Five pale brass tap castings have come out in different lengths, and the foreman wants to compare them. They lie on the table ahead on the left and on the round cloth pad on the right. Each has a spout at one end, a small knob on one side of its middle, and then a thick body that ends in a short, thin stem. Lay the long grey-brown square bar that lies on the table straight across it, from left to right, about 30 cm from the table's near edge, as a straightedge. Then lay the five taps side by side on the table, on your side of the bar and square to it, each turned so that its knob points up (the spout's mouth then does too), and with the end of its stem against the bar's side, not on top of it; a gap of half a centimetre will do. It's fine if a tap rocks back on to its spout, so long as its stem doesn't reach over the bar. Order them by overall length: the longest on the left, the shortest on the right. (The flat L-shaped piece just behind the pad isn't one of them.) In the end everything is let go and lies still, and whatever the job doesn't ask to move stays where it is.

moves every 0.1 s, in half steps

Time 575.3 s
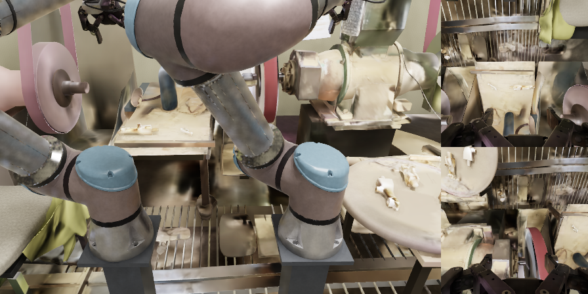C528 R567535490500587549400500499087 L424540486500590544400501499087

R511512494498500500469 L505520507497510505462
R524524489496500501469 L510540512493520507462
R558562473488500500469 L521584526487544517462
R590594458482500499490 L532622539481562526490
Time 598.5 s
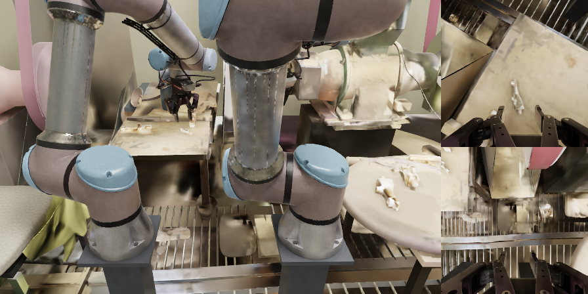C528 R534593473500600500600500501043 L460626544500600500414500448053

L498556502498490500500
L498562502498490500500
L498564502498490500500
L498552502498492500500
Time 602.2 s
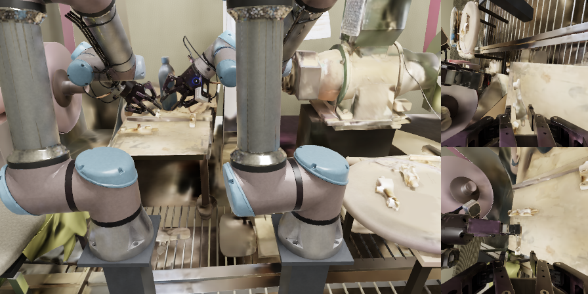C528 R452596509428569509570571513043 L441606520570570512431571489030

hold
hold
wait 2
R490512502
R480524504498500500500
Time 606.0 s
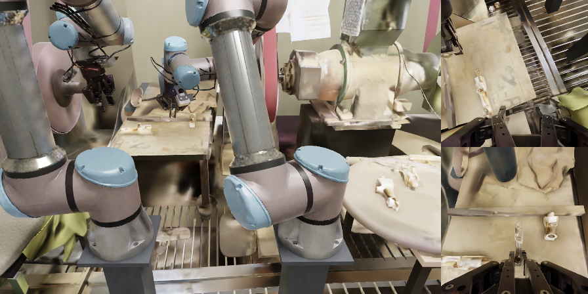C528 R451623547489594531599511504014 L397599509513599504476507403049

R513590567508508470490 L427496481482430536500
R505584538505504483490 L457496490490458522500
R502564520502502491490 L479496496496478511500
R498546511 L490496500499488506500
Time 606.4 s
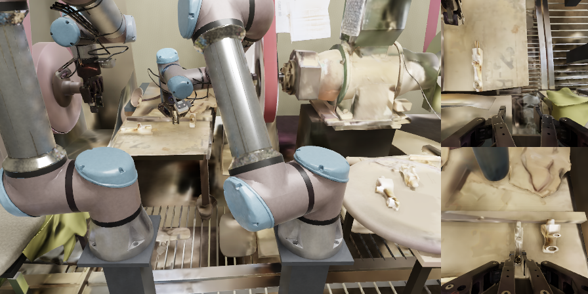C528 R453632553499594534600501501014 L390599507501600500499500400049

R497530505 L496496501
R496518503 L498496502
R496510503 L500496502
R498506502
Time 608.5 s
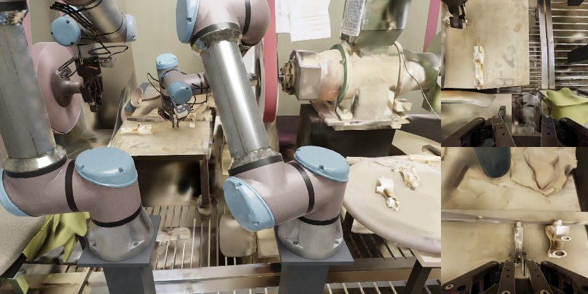C528 R452636554499594534600500502014 L390598507500600500501500400049

R502500500500500500512
R502500500500500500512
R502486500500500500511
R502474500
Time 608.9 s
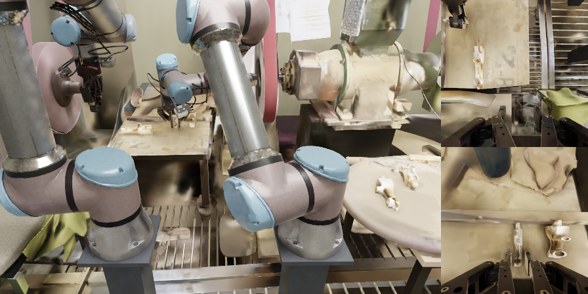C528 R452636555499594534600500502025 L390598507500600500501500400049

R505444495
R507414493
R529400462498502500500 L515508513500500500506
R550394431496502501500 L530518527500502500506
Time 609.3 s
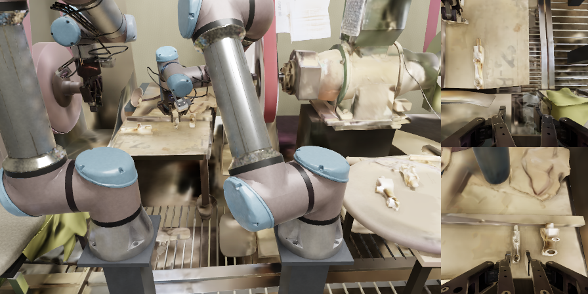C528 R453630554499594534600500502026 L390598507500600500501500400049

R582406386492504502523 L574540565500502500506
R606420351490506502523 L611560599500502500506
R624430328490506502523 L640576626
R633436314490508502523 L659586640
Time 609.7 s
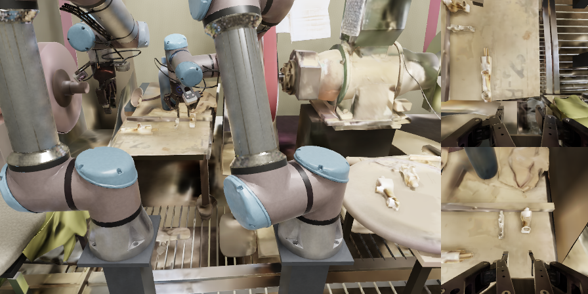C528 R465618537499595531600501500042 L401605518500600500500500400055

R638440306488508502514 L657594639
R639442302488508502500 L649600630
R639444302488508502500 L615588600
R639446300488508502500 L583576572
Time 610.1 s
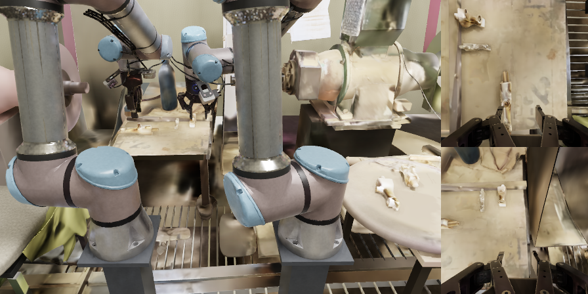C528 R482610514499597526600501497049 L418616533499600499500499400055

R641448302488508502500 L551552543
R644452305488508502500 L529532523
R657468319488508502500 L516516511
R670484335490508502500 L509508506
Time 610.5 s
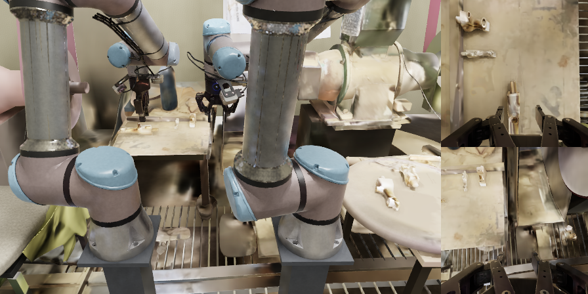C528 R500604491499598522600502493049 L423621537499600499500499400055

R680504357490506502500 L507504503
R688518374490506500500 L505502503
R698530385490506500500 L504500501
R703536390488508500500
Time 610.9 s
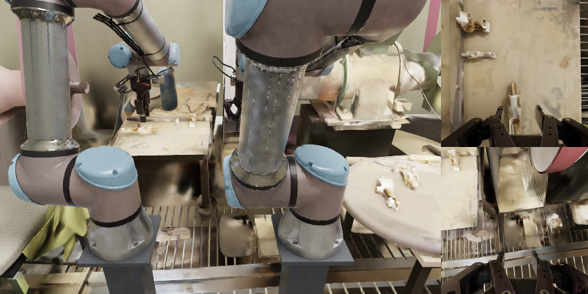C528 R523605476500598517600502490049 L423621537499600500500500400055

R709538391488508500500
R711540390488508502500
R713542390488508502500
R713542390490508502500
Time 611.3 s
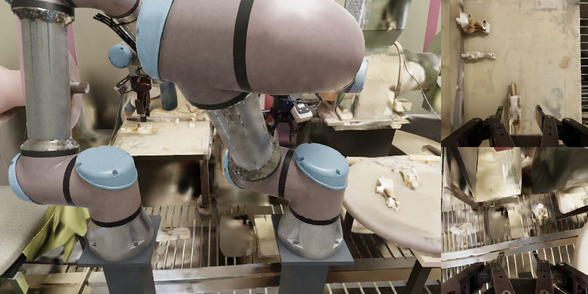C528 R549610463500599512599501487049 L424621537500600500500500400055

R713542392490508502500
R713540392490508502500
R713540390490508502500
R715540389488508500500
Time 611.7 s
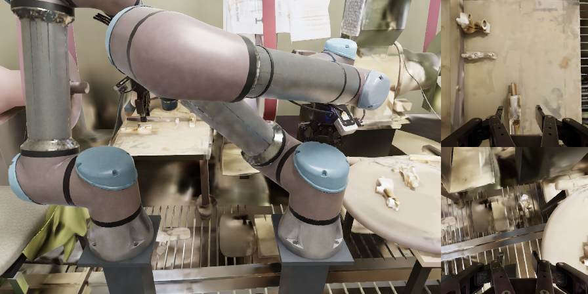C528 R576615451500600508599501483049 L424621537500600500500500400055

R715540389488508500500
R717540389488508500500
R709540393490508502500
R702540396490506500500
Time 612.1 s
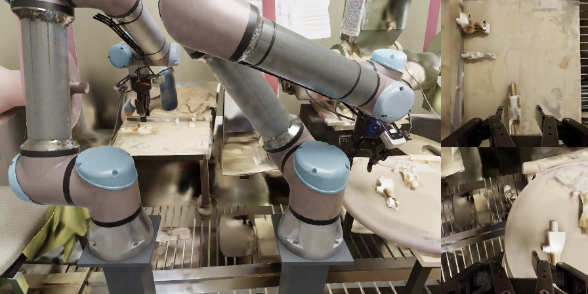C528 R598619440500600504598501481049 L424621537500600500500500400055

R661536416492506502500
R624534435494504499500
R580524458
R546516475
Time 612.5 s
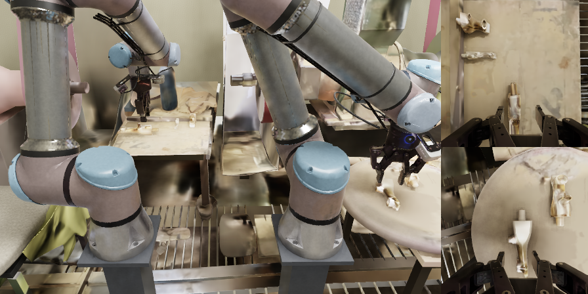C528 R618624430500600501598500478049 L423621537500600500500500400055

R524508487
R513502493
R507500497
R504498499
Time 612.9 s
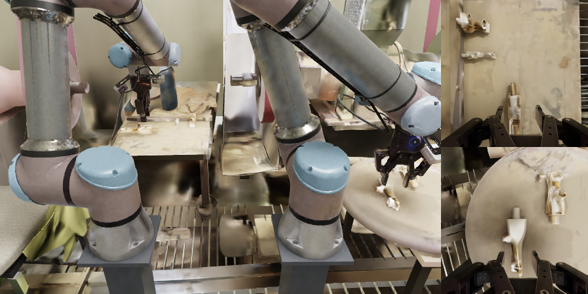C528 R620624429500600500598500478049 L423621537500600500500500400055

hold
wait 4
R498510500 L499508506
R496518501 L498514511500498498500
R496536501 L497532515
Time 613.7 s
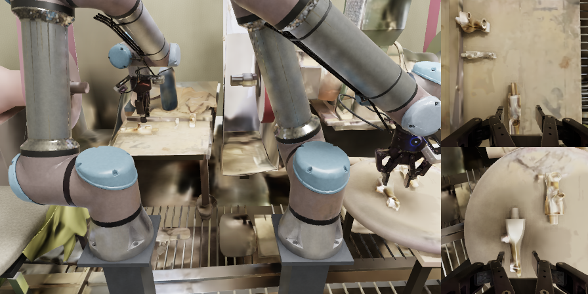C528 R620625429501600500598500478049 L423622537500600500500500400055

R492554500 L495546517500496498500
R494552499 L497546515
R494546499 L498542511
R496538501 L499534506
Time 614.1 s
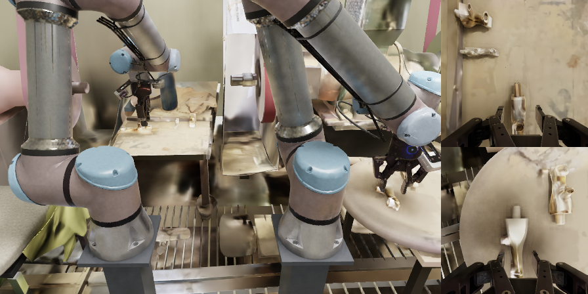C528 R620630429500600500598500478049 L423627539500600499501499400055

R496530501 L500528502
R498526500 L500526500
R498522500 L500524500
R498522500 L500522500
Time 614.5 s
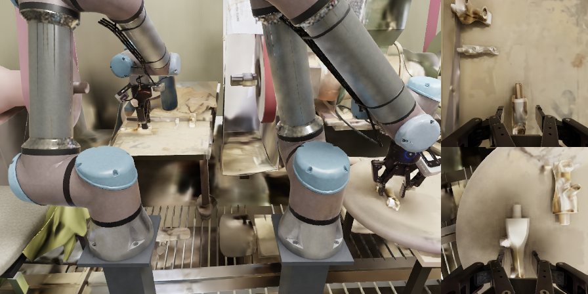C528 R620633429500600500598500478049 L423630539500600499502499400055

R498522500 L500520500
R496518501 L500520500
R496516501 L500520500
R496510499500500502460 L500518500
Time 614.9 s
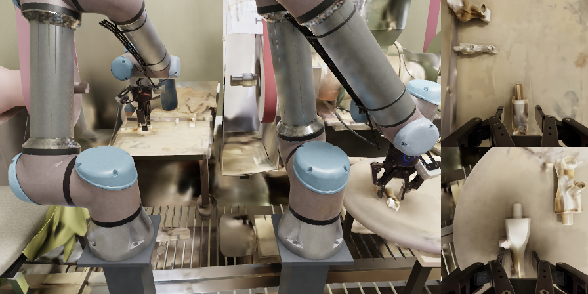C528 R620635429500600500598500478049 L423632539500600499502499400055

R498506498500500502460 L502514500
R498502498500500502460 L502510500500500500460
L502504498500500500460
R498500500500500502460 L502502500500500500460
